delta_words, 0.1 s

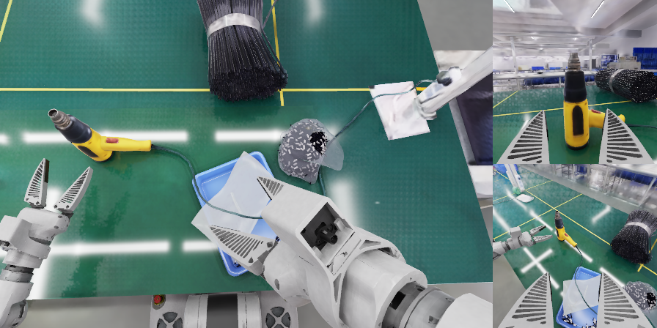R 13 405 70, -48 75 46, 69 0 73, 89. L -423 699 218, 17 8 98, 98 0 -18, 103. Camera 834, 5 95 32, 100 -5 0

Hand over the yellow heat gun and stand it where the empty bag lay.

done
